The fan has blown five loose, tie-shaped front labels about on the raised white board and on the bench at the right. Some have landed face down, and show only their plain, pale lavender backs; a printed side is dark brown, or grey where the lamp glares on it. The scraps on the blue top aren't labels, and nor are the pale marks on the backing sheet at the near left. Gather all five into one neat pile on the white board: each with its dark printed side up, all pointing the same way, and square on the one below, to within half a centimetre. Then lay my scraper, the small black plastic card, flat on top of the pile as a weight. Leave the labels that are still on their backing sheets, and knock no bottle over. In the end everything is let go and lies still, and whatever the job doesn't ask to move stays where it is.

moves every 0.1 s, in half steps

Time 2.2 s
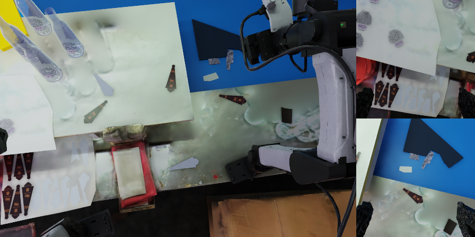C573 R557638341483588545594500535094 L393639278486589543594498534094

R484494488500490500500 L509498518496512501500
R467488476498482499500 L517496535492522500500
R430504446495460497495 L541518568484546502495
R403520420495442495495 L564542587478564504495
R395546397494430493492 L587568587474576505492
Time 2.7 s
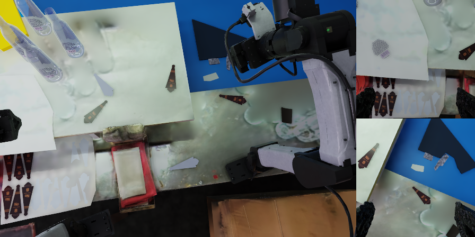C573 R545640334476589539584500554089 L399644289496592538599499512089

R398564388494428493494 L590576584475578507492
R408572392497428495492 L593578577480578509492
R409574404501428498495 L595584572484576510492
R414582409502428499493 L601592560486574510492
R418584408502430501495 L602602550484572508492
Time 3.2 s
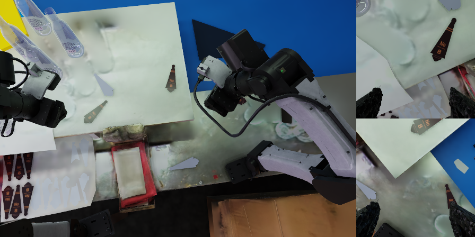C573 R527659311469593517549500587077 L420661303509597522593500463074

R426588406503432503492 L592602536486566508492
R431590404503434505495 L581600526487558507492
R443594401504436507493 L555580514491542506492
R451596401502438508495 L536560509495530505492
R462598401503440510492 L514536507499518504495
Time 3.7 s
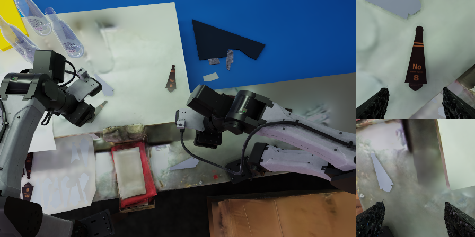C573 R518682290470595502506500600066 L434677308512598513578498437060

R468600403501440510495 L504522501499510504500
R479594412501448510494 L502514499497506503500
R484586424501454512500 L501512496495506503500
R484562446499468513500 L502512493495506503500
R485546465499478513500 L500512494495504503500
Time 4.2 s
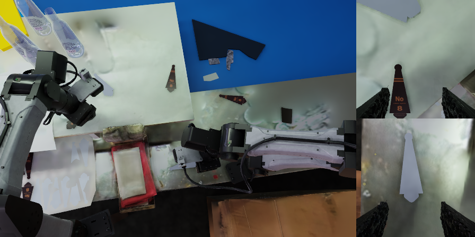C573 R518702275472596493477500597060 L434678308512598514576499435059

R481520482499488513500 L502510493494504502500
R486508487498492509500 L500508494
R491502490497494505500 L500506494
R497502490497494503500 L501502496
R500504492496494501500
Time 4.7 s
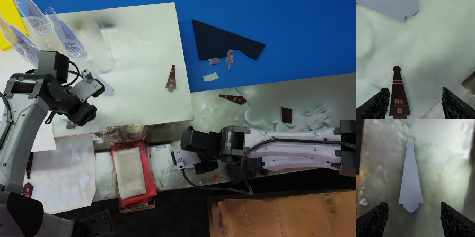C573 R516703274468595493474498597060 L434679308512599512575499434059

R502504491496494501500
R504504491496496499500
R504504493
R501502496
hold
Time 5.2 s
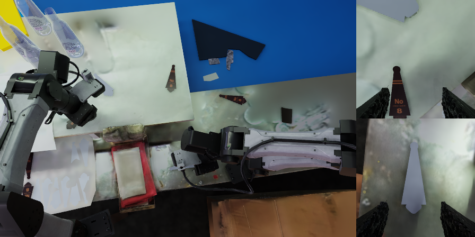C573 R516704273468594491473500596060 L434679308512599512575499434059

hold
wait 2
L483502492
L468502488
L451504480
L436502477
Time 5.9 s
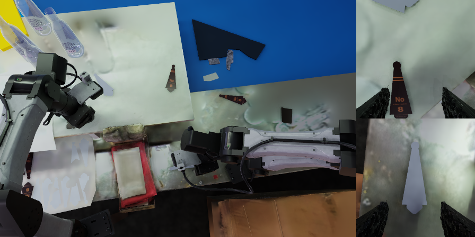C573 R516704273469594491472500596060 L431681307511599509575498434059

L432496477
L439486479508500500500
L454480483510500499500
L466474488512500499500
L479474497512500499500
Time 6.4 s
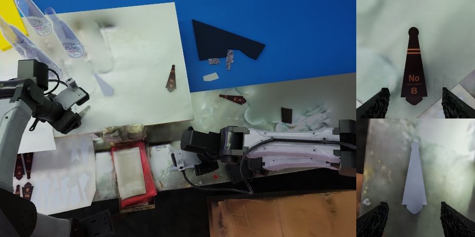C573 R516704273469594491472500596060 L422684303510599507576497435059

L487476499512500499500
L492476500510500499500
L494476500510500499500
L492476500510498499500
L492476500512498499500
